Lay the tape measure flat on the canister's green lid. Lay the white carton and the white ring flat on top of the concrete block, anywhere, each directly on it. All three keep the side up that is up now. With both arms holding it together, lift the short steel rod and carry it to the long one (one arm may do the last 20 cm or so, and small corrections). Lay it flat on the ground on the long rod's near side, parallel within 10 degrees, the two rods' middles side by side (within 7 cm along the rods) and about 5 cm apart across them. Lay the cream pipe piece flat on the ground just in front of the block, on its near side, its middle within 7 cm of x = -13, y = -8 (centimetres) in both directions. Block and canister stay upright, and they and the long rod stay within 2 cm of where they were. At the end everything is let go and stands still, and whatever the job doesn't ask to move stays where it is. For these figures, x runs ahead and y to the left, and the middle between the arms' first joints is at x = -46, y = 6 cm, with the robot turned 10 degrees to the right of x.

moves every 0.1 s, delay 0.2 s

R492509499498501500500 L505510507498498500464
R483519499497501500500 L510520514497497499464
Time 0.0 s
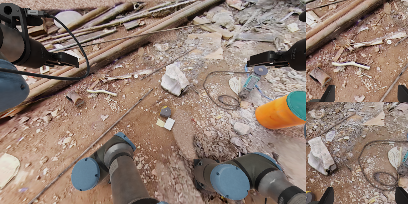C567 R588583317501587550600501495088 L419588323501589546600500496088

R470534498494502501500 L519536525494494499465
R464542497493503501500 L522544530493493498481
R457549496491504501500 L528552536492491498500
R455552496491504501500 L528554537492491498500
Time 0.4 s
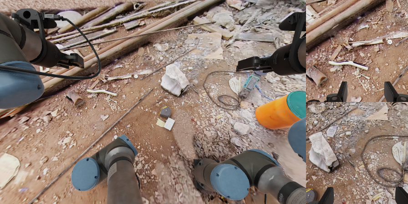C567 R580593316501589545600502493088 L425598330500591541600499502052

R453553496490504501500 L530556538491491498500
R453554496490504501500 L529557538491491498500
R453553496490504501500 L529557538491490498500
R453554497490503502500 L529556539492490498500
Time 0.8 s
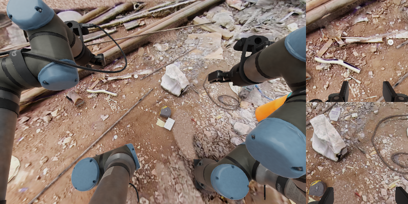C567 R561614314503595532599502487088 L436621345498596529599497516052

R453554497490503502500 L529555539492491498500
R453554496490504501500 L529555539492491498500
R453554496491504501500 L529556538491491498500
R453554496491504501500 L529556538491490498500
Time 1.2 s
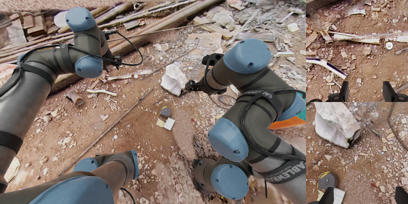C567 R544634313502598520598502482088 L446641359498598518596497528052

R453555496491503502500 L529556538491491498500
R453554496490504501500 L529556538492491498500
R457551497491503501500 L527553536492492498500
R461547497492503501500 L525550533493492498500
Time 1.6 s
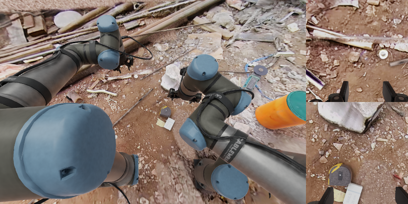C567 R529651312501600510598501478088 L455659371498600508593498538052

R470537497494502501500 L520539525494494499500
R477530498495502501500 L515532518496495499500
R489515499 L508516509498498500500
R495506500 L504507504
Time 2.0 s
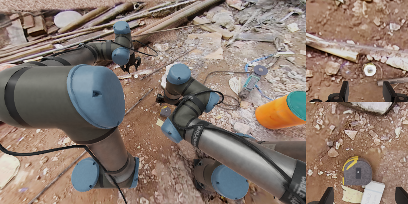C567 R517667311500600500597500475088 L463675381500600500589500546052

hold
hold
hold
R499511500 L500508501
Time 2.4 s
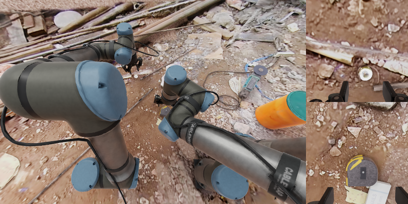C567 R517668311500600500597500475088 L464676382500600500589500546052

R499521500500501499500 L500515501
R499534500 L501525500
R499538500500502499500 L501528499
R499538500 L501528499
R499535500 L500524499
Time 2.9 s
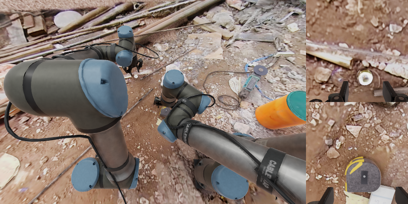C567 R516677310501600500596499473088 L464682382500600500589500546052

R500527500 L500518499
R501522500 L500513499
R500514500 L500509500
R500510500 L500507499
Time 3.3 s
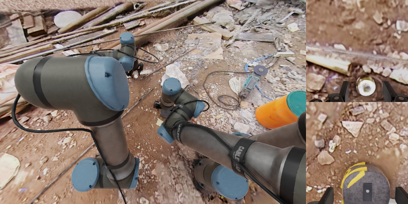C567 R516688310501600500596499473088 L464689382500600500589500546052

R500504500 L500504499
L500502499
hold
hold
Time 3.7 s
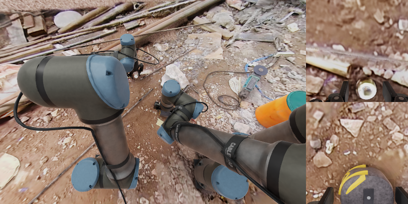C567 R516690310501600500596499473088 L464690382500600500589500546052

R500500501500501500460 L500501500500500499460
R500500500500501500460 L500501500500500499460
R500500500500500500460 L500501500500500500460
R500500500500500500460 L500500500500500500464
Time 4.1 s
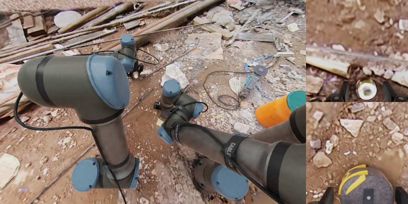C567 R516690310501600500596499472071 L464691382500600500589500546032

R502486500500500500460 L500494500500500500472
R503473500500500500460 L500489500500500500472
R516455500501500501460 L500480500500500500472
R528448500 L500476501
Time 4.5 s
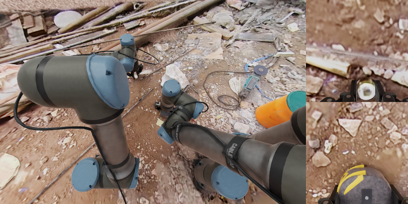C567 R517686310501600500596499472068 L464689382500600500589500546028

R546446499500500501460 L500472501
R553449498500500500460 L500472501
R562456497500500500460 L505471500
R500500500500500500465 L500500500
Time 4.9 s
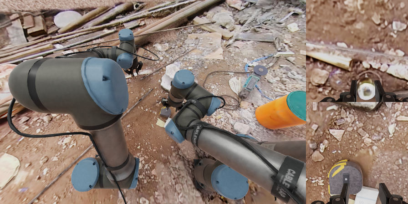C567 R533666309501600500596499472027 L464680382500600500589500546028

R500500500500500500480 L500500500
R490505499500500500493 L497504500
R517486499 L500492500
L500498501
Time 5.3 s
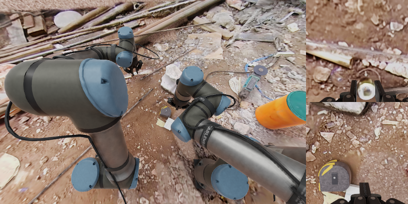C567 R536664309501600500596500472000 L464679381500600500589500546028

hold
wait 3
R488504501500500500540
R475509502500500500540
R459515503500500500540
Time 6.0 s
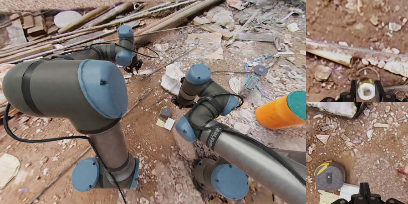C567 R534665309500600500596500472007 L464679382500600500589500546028

R453517504500500500540
R458518503500500500540
R468517503500501500540
R484511502500501500537
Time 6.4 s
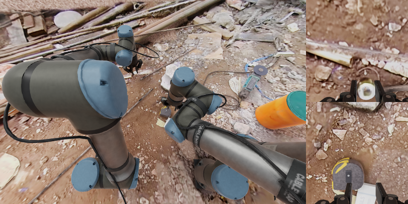C567 R519671310501600500596499472057 L464679382500600500589500546028

R493504501500500500525
R499499500500500501513
hold
hold
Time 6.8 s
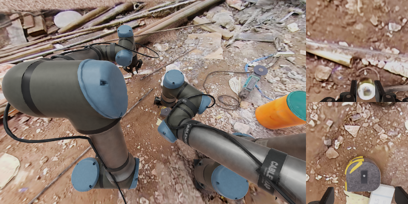C567 R516673310501600500596499472088 L464679382500600500589500546028

hold
hold
R501511501
R501523501500501500500
R501536501
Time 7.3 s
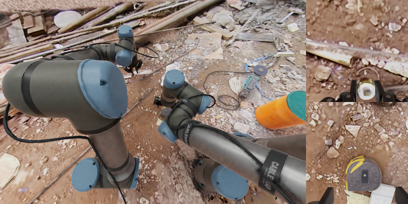C567 R516673310500600500596500471088 L464679382500600500589500546028

R500538500500502499500
R501534500
R501527500
R500517500
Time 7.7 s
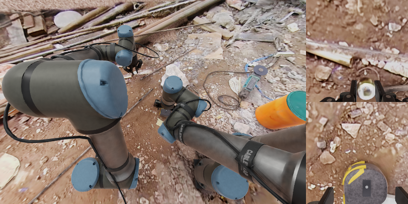C567 R516687311500600500595500469088 L464679382500600500589500546028

R500511500
R500505500
R500503500
hold
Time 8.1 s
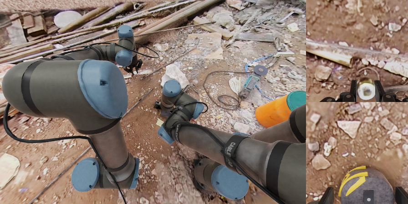C567 R516691311500600500595500469088 L464679382500600500589500546028

hold
hold
R500500500500500500460
R500500500500500500460
R500500500500500500460
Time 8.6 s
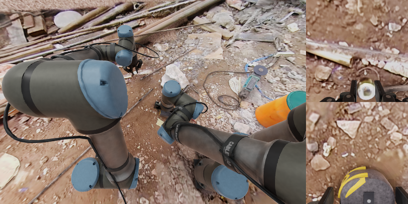C567 R516691311500600500595500469087 L464679382500600500589500546028

R500500500500500500460
R500500500500500500460
R500500500500500500460
R500500500500500500460
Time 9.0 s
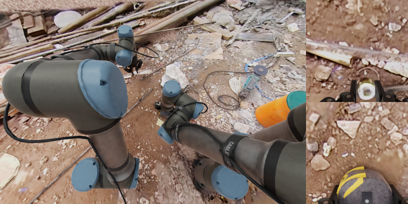C567 R516691311500600500595500469069 L464679382500600500589500546028

hold
R502486499 L501495500
R504473499 L502490500
R518456499 L505484499
R531450500 L508483499
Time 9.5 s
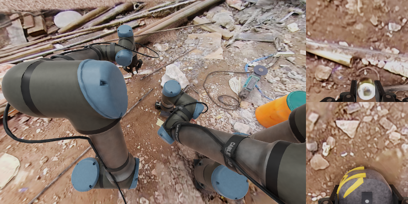C567 R517687310501600500595499469069 L464677382500600500589500546028

R548449499 L513481499
R555452498 L517480500
R563458497 L523480499
R565461496 L527480499
